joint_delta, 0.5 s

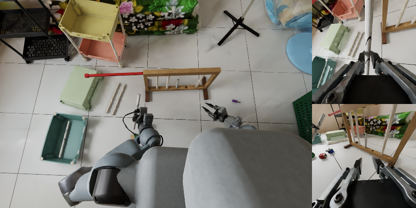R joints -64 39 -18 74 37 32 -23, 389 -191 136, 61 72 -34, 76 -65 0, 33. L joints 81 -52 12 -120 -49 29 -76, 315 244 199, 61 35 -71, 13 -93 -35, 16. Camera 75 114 1201, 28 1 -96, 6 -100 0

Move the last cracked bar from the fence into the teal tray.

R500500500500500500500501 L553529416477438546468484
